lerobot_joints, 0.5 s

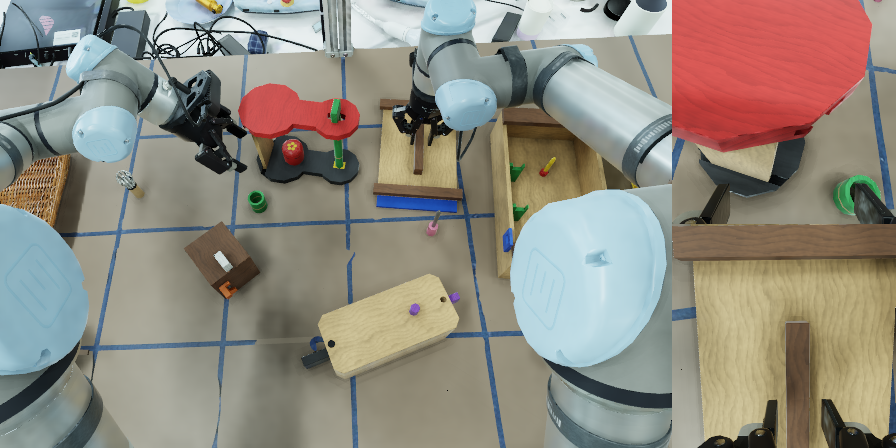R joints 96 -49 77 -119 -91 13, 709 -165 56, 1 0 -100, -13 -99 0, 34. L joints -81 -123 -90 -64 56 96, 669 199 96, -2 -57 -82, -99 -8 8, 84. Camera 174 -3 817, 41 3 -91, -3 -100 -4
{"right_j1.pos": 95.9, "right_j2.pos": -49.3, "right_j3.pos": 76.8, "right_j4.pos": -119.1, "right_j5.pos": -90.6, "right_j6.pos": 13.1, "right_grip.pos": 39, "left_j1.pos": -80.6, "left_j2.pos": -123.3, "left_j3.pos": -89.7, "left_j4.pos": -64.5, "left_j5.pos": 55.7, "left_j6.pos": 95.7, "left_grip.pos": 96}

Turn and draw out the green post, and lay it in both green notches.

{"right_j1.pos": 95.9, "right_j2.pos": -49.3, "right_j3.pos": 76.8, "right_j4.pos": -119.1, "right_j5.pos": -90.6, "right_j6.pos": 13.1, "right_grip.pos": 38, "left_j1.pos": -77.9, "left_j2.pos": -135.6, "left_j3.pos": -66.7, "left_j4.pos": -93.6, "left_j5.pos": 46.2, "left_j6.pos": 125.4, "left_grip.pos": 96}
